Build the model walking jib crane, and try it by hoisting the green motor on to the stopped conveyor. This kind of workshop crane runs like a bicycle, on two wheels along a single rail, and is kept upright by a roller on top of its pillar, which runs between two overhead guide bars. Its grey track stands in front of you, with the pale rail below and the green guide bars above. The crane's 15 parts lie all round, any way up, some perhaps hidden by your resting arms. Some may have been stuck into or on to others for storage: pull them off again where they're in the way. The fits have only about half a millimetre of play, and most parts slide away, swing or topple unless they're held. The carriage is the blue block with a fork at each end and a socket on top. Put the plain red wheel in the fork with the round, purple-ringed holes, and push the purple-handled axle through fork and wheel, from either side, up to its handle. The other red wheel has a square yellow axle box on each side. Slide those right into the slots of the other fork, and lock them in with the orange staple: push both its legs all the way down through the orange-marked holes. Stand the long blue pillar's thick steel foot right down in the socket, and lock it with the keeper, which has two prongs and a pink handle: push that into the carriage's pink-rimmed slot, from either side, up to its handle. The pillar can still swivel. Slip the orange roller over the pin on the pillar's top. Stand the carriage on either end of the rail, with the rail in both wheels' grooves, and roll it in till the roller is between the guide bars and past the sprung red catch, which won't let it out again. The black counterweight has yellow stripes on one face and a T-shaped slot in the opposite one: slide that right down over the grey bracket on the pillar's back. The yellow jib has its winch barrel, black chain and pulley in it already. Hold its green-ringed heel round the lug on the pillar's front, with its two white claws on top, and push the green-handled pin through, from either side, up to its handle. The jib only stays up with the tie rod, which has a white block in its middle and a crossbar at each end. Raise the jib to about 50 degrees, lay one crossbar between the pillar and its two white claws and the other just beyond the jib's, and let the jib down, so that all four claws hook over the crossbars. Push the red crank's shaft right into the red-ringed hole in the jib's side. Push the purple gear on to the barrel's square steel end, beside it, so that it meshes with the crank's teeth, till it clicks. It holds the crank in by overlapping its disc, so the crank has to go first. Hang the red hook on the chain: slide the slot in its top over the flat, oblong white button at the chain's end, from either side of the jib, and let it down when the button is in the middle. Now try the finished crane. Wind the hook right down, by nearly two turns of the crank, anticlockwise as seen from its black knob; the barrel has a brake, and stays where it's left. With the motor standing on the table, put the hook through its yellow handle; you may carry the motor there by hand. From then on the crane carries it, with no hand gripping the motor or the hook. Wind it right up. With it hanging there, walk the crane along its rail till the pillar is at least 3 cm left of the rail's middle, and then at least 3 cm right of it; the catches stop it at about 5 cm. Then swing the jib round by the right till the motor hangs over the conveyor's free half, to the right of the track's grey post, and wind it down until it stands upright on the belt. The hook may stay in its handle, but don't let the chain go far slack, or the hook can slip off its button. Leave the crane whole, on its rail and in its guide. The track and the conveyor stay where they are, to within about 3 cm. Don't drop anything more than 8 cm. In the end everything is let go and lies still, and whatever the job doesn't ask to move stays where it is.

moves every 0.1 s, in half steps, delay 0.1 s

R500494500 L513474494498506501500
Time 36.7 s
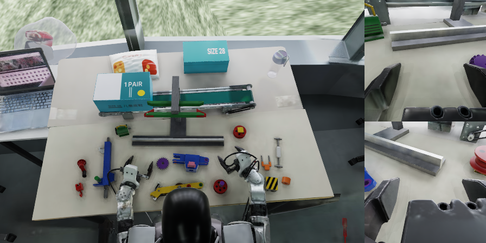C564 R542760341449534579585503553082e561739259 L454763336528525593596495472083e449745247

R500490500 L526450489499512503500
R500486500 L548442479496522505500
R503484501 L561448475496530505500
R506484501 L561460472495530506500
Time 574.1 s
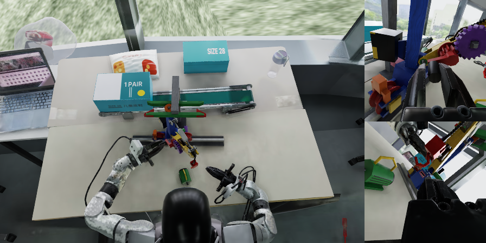C564 R519742320412481543541424550000e565736265 L479733342583500555554481418016e428719275

L507506495
L506502498
L503498501
L502496503
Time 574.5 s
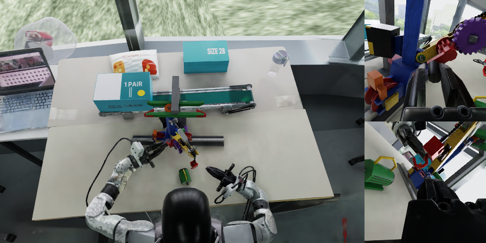C564 R519742320412481543541424550000e565736265 L479735341584500555554482418016e428720274

L501496502
L501496502
L501494502
L502494503
L502494503
L501494502
L501494502
L501494502
L502494503
L502494503
L503494501
L503494501
L503494501
L501494502
L501494502
L501494502
L501494502
L501496502
L501496502
L501494502
L501494502
L501494502
L507502495
L511508488
L518510480
L520510476
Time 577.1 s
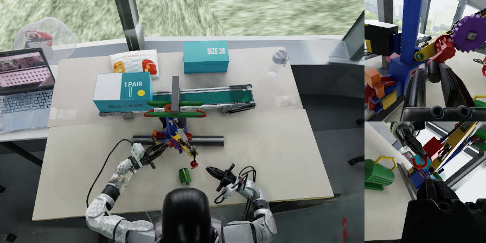C564 R519742320412481543541424550000e565736265 L480736340583499555554482418016e428720273

L522504472
L521498471
L521492471
L521486474
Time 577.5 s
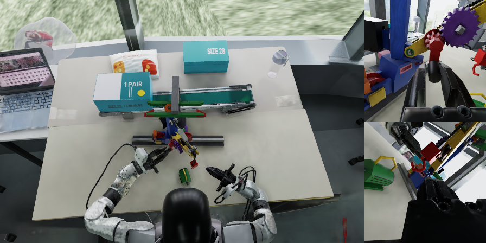C564 R519742320412481543541424550000e565736265 L483737336583499556555482419016e427720272

L519480475
L518474477
L516468481
L514464485
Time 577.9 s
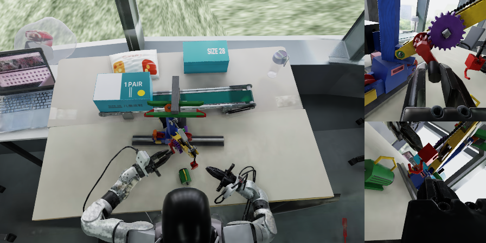C564 R519742320412481543541424550000e565736265 L485734333583501556555482419016e425718270

L509460492
L505458497
L501456504
L498456511504502495490
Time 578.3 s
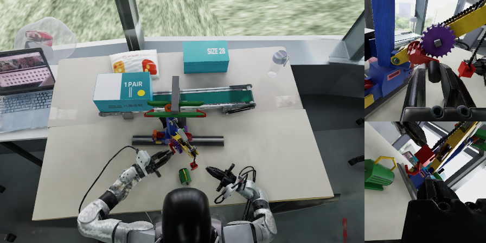C564 R519742320412481543541424550000e565736265 L486730331583502555555482418016e424715269

L491458518504500495490
L487462524505498497490
L482470527505498497490
L478476532
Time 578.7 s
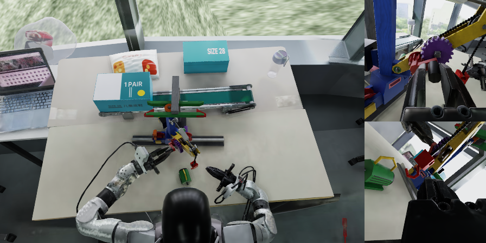C564 R519742320412481543541424550000e565736265 L485726333585501553552481417016e424712270

L476482536503496498490
L477492538502494499490
L481506533
L482514527
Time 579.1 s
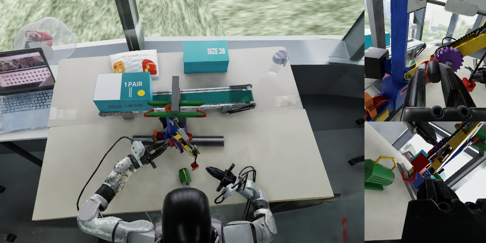C564 R519742320412481543541424550000e565736265 L481723339584499554553483417016e425713272

L488514518
L491514511
L496514508
L496516508
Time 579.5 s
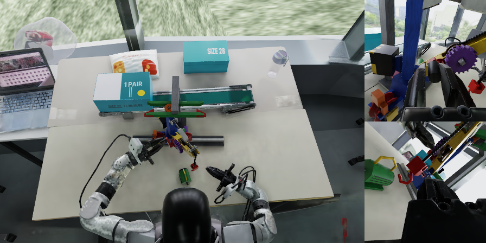C564 R519742320412481543541424550000e565736265 L479725341583499556555482418016e426714274

L497514507
L499514506
L499512503
L501506502
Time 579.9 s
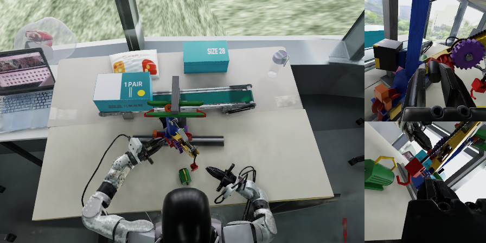C564 R519742320412481543541424550000e565736265 L478728343583500556555482419016e426716274

hold
hold
hold
hold
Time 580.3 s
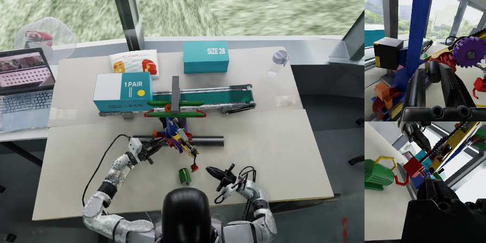C564 R519742320412481543541424550000e565736265 L478729343583500556555482418016e427716275

hold
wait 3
L500496500499506498490
L497494502497510499490
L495496503497514499490
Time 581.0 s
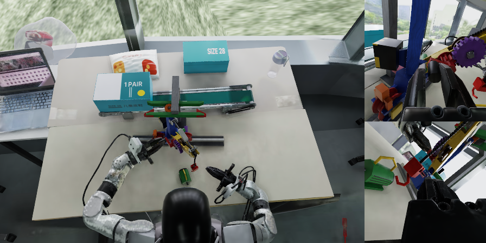C564 R519742320412481543541424550000e565736265 L478728343584500554553482417016e427716275

L493498505497514499490
L492500503497514499490
L491500504500514500490
L491500504500514500490
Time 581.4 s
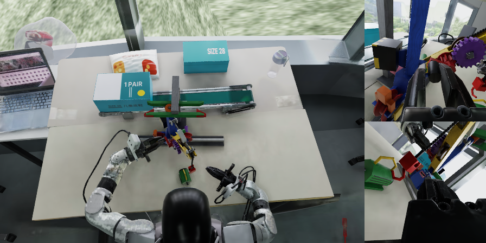C564 R519742320412481543541424550000e565736265 L477728344589501546546482413016e428716278

L491500504500514500490
L491500504500514500490
L492500506500514500490
L492500506500514500490
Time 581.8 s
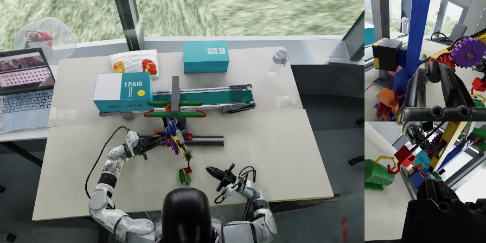C564 R519742320412481543541424550000e565736265 L477728344593501537536481409016e431717282

L489500505500514500490
L492500503500510500490
L494500502
hold
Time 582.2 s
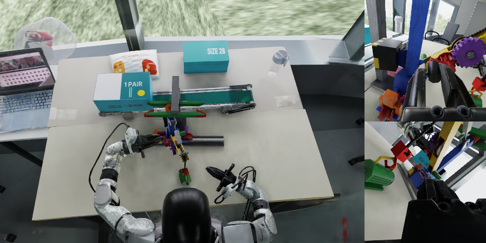C564 R519742320412481543541424550000e565736265 L476728345595501531530481407016e434717286

hold
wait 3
L500494500
L501490497
L503480493
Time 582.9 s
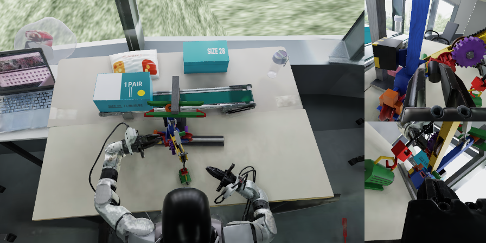C564 R519742320412481543541424550000e565736265 L476728345595501531530481407016e434717286

L503474491
L504474485
L505478482
L508480477
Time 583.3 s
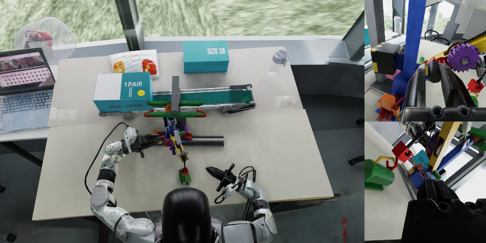C564 R519742320412481543541424550000e565736265 L476725343595502531531481407016e431715284

L509482474
L511488473
L509492472
L509498472
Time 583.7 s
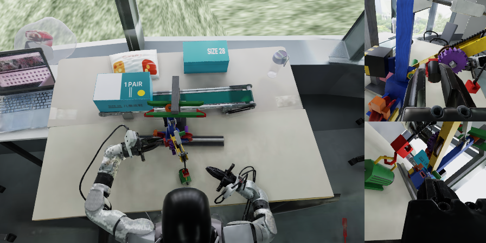C564 R519742320412481543541424550000e565736265 L478723339595501530530481406016e428713279

L509502474
L507508478
L505510479
L503514483
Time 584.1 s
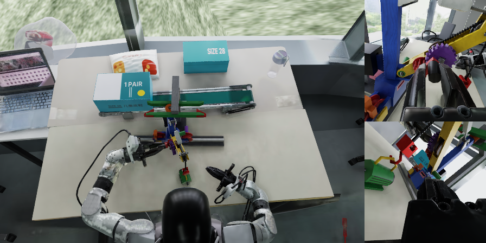C564 R519742320412481543541424550000e565736265 L479724334595501530530481406016e426713276

L504516485
L502520489
L502526489
L501528494
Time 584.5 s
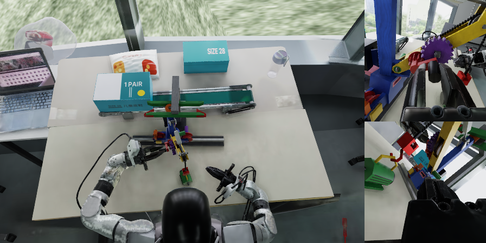C564 R519742320412481543541424550000e565736265 L480727333595500531530481407016e426714275

L499530498
L496530505
L492532510
L490530517
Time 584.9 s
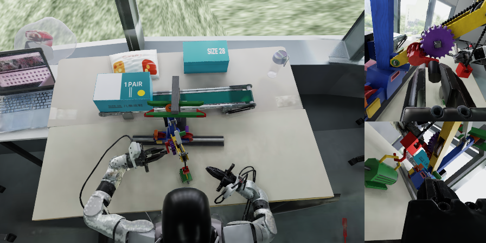C564 R519742320412481543541424550000e565736265 L480731332596499529529481406016e427717276

L489524520
L488518525
L487516526
L486510529498494501490
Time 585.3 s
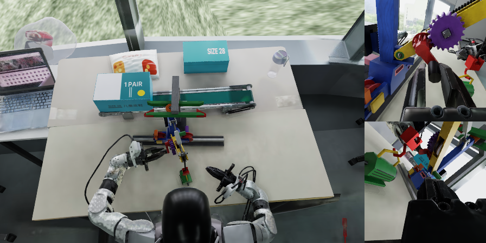C564 R519742320412481543541424550000e565736265 L479735335596500528527481406016e430720279

L486506532498494501490
L484498533501494502490
L483494536501494502490
L484486533503494501490
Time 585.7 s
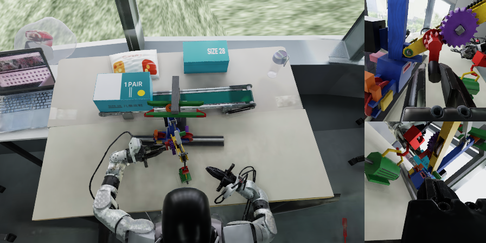C564 R519742320412481543541424550000e565736265 L478736338596501527527480406016e433721282

L486480532502492499490
L487474526502494499490
L488470525503494498490
L491474518503496498490
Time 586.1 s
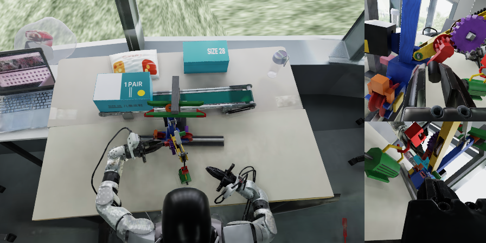C564 R519742320412481543541424550000e565736265 L476735342596503529529480406016e435720285

L495482511503496498490
L496484508505496497490
L497486507505496497490
L497486507505496497490
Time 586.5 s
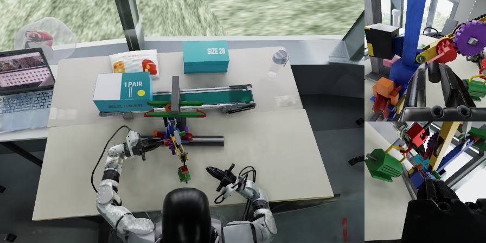C564 R519742320412481543541424550000e565736265 L476734343596503529529479407015e435719286

L497486507505496497490
L496486508505496497490
L496486508505496497490
L496486508505496497490
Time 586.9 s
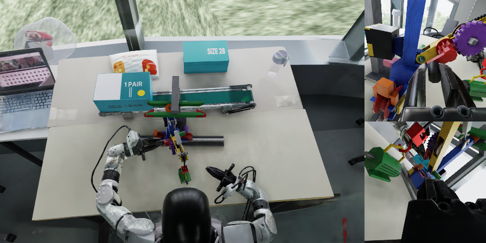C564 R519742320412481543541424550000e565736265 L476734343596503529529479407015e435719286

L497486507505496497490
L497486507505496497490
L497486507505496497490
L497486507505496497490
L496486505505496497490
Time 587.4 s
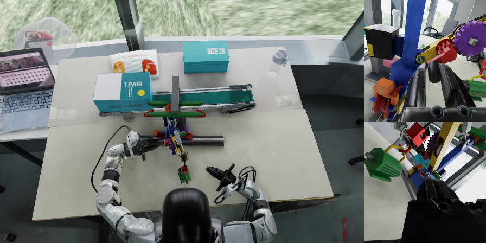C564 R519742320412481543541424550000e565736265 L476733344595503530530480407015e435719286

L496488505
L497492502
L497494502
L497494502
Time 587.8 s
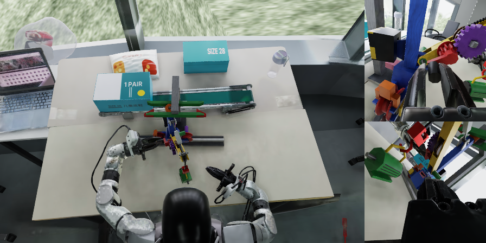C564 R519742320412481543541424550000e565736265 L476733344595502531531480407015e435719285

L498494501
L498494501
L498494501
L498494501
L498494501
L498494501
L498494501
L498496501
hold
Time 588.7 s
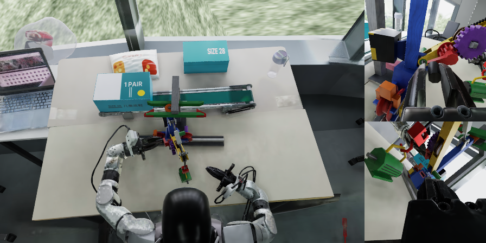C564 R519742320412481543541424550000e565736265 L476732344595501531531481407015e435719285

L499488503
L498480504
L499472503
L501472497
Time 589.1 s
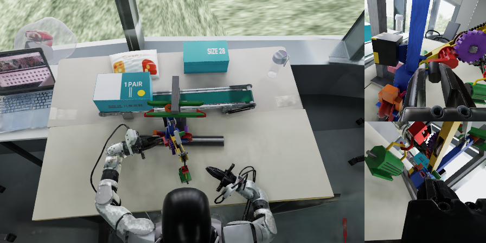C564 R519742320412481543541424550000e565736265 L475730345595501532531481407015e434718285

L504474492
L506476488
L509480484
L508484480
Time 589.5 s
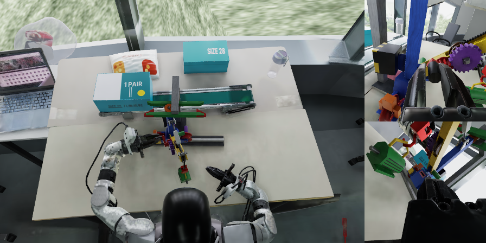C564 R519742320412481543541424550000e565736265 L476724344595500532531482407015e431715283

L508488477
L509492474
L511496473
L512500472
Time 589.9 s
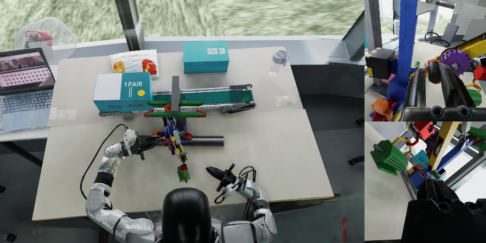C564 R519742320412481543541424550000e565736265 L477722340595500532531482407015e428713280

L512506472
L512510472
L511516473
L509518474
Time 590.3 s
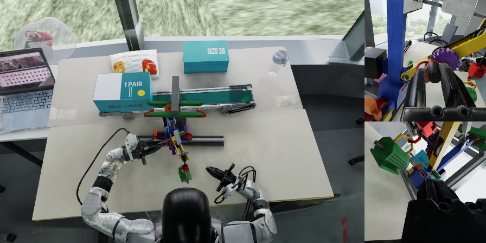C564 R519742320412481543541424550000e565736265 L478722336595500532531482407015e427713277

L507524478
L505528479
L506532484
L506538484498504504490
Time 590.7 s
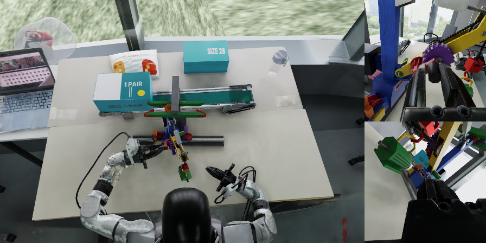C564 R519742320412481543541424550000e565736265 L479724333595498533532482407015e426714275

L505542489495504503490
L503546493493504505490
L498546501493502505490
L495548506493500505490
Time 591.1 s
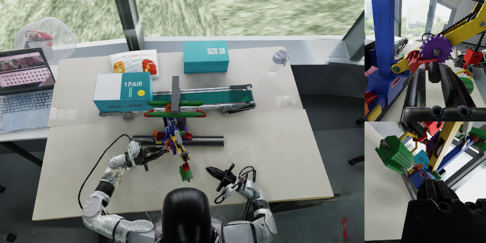C564 R519742320412481543541424550000e565736265 L480727332595497530529483406015e427716275

L492546513493498505490
L491542518495496506490
L489536522495496506490
L488528525496496505490
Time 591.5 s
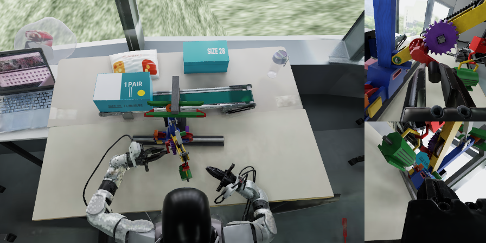C564 R519742320412481543541424550000e565736265 L480732333596498528527482405015e429719277

L487522531496494505490
L487516531498494504490
L488510525498494504490
L489506520
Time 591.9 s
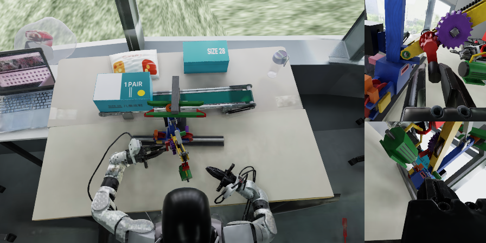C564 R519742320412481543541424550000e565736265 L478735337596500529528481406015e432721280

L491502518
L494500519
L494500516
L496498515
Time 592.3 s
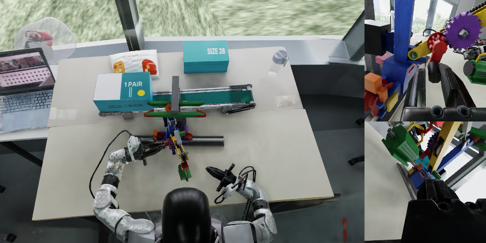C564 R519742320412481543541424550000e565736265 L477735340595501530529481406015e433721282

L496498515
L498498511
L499502506
hold
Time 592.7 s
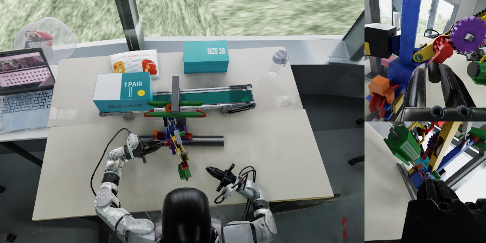C564 R519742320412481543541424550000e565736265 L476735342595501531530481407015e434720284

hold
hold
hold
hold
hold
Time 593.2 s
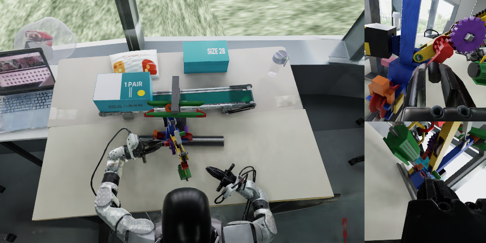C564 R519742320412481543541424550000e565736265 L476734342595501531530481407015e434720284

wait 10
L498500501
L499498503
L499494506
L498492508
L497492507
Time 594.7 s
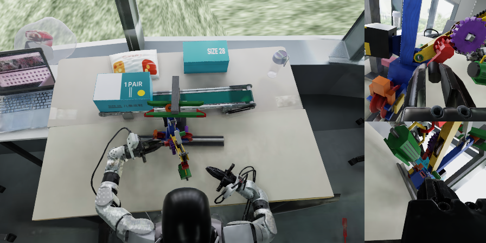C564 R519742320412481543541424550000e565736265 L476734343595501530530481407015e434720284

L496494505
L498494504
L498494504
L499494503
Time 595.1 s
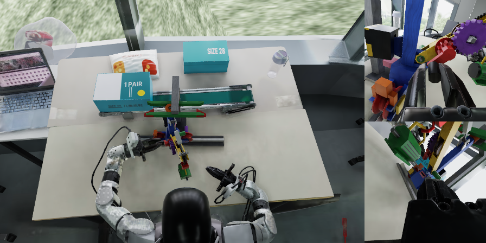C564 R519742320412481543541424550000e565736265 L476734343595502530530480407015e435720285

L498496501
L498496501
L498496501
L500494500
L501494502
L499496503
L498496501
L498496501
L498496501
L498496501
L498496501
L498496501
L498496501
L498496501
L498496501
L498496501
hold
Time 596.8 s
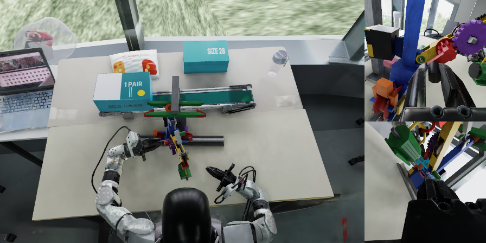C564 R519742320412481543541424550000e565736265 L476734343595501530530481407015e435720285

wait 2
L498496501
L498496504
L498494504
L499492506
L501494504
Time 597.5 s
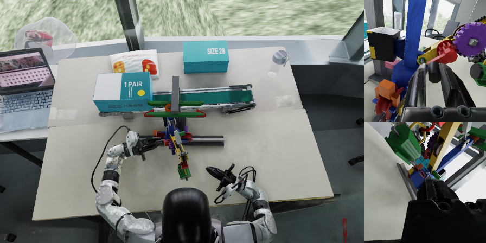C564 R519742320412481543541424550000e565736265 L476733344595502531531481407015e435719285

L501494504
hold
hold
hold
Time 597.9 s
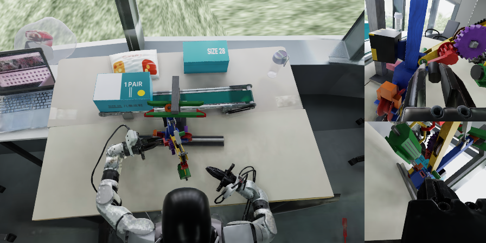C564 R519742320412481543541424550000e565736265 L475732344595502531531481407015e435719286

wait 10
L498498501
L498496501
L498494501
L498492504
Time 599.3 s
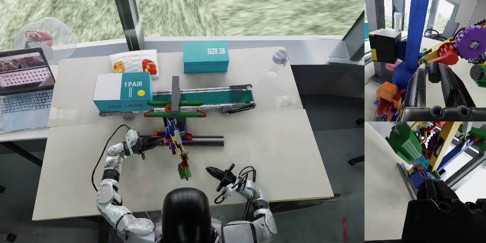C564 R519742320412481543541424550000e565736265 L476732345595501530530480407015e435719286

L498490504
L496488505
L500500500500500500490
hold
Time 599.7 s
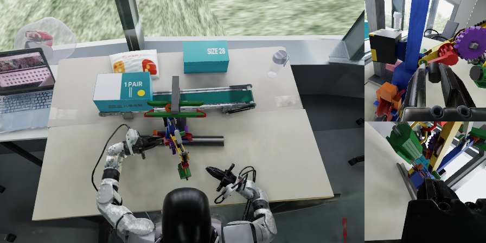C564 R519742320412481543541424550000e565736265 L476732345595502530530479407015e435719286

hold
hold
hold
hold
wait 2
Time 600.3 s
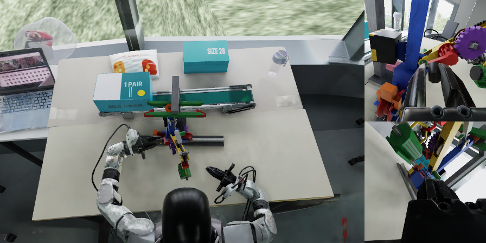C564 R519742320412481543541424550000e565736265 L476732345595502530530480407015e435719286

R508494494493510507500 L499500498501496497490
R516488489485520517500 L497502495501494494490
R522478490484528526500 L495502493503492493490
R523470494486528529500 L493500493503492493490
